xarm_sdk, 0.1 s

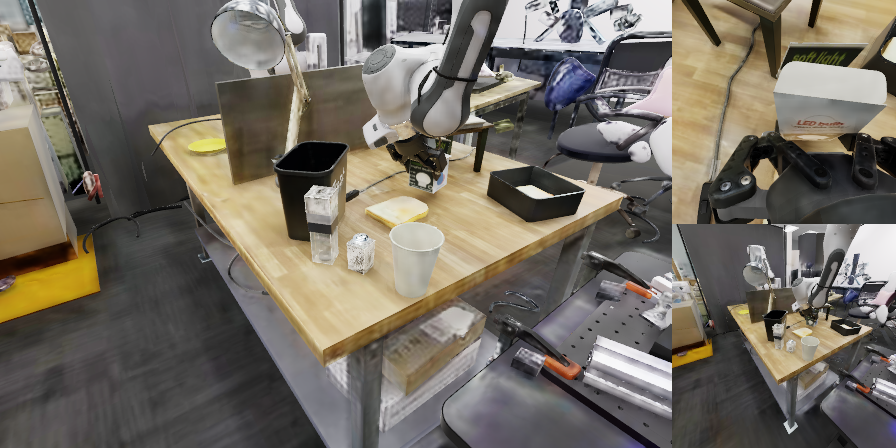R 611 -119 75, 13 -57 -81, -97 -23 1, 74. Camera 9 565 444, 71 -49 -50, -58 -82 -3
arm.set_servo_cartesian([610.7, -118.6, 74.9, 179.6, -35.5, -76.7])
arm.set_gripper_position(711)

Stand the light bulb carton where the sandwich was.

arm.set_servo_cartesian([619.4, -122.5, 68.1, 180.0, -35.8, -74.3])
arm.set_gripper_position(326)
